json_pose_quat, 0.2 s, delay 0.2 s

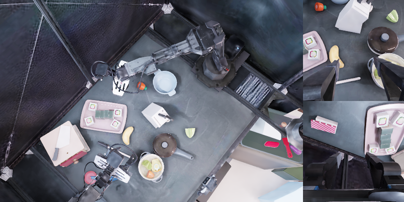R 269 -49 171, 32 19 -93, -49 87 1, 46. L 34 152 216, 12 -79 -60, -99 -16 1, 51. Camera -121 151 1301, 19 -21 -96, -75 -66 -1
{"right": {"position": [0.269, -0.049, 0.171], "rotation": [0.179, -0.248, 0.951, 0.051], "gripper": 0.046}, "left": {"position": [0.034, 0.152, 0.216], "rotation": [0.294, 0.683, -0.579, 0.335], "gripper": 0.051}}

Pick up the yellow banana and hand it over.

{"right": {"rotation": [0.180, -0.249, 0.950, 0.051]}, "left": {"position": [0.052, 0.134, 0.181], "rotation": [0.195, 0.772, -0.536, 0.281], "gripper": 0.050}}
